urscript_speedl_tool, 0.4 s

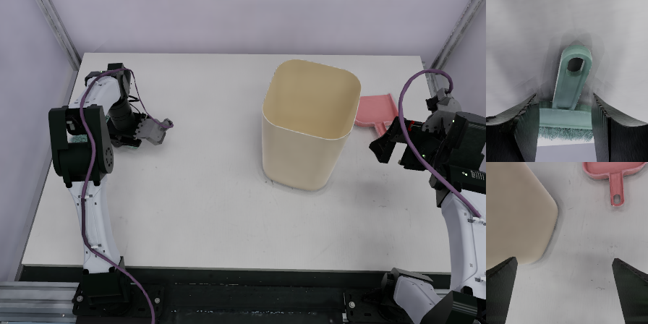R 333 753 474, -21 53 82, 95 30 4, 96. L -356 943 627, 0 100 0, -24 0 -97, 51. Camera 956, -1 87 50, 100 1 0

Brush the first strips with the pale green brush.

speedl(in_tool([0.000, 0.000, 0.000, 0.00, 0.00, 0.00]), a=5) # right
rq_move(1) # right
speedl(in_tool([-0.027, -0.004, 0.003, 0.01, 0.00, 0.00]), a=5) # left
rq_move(123) # left
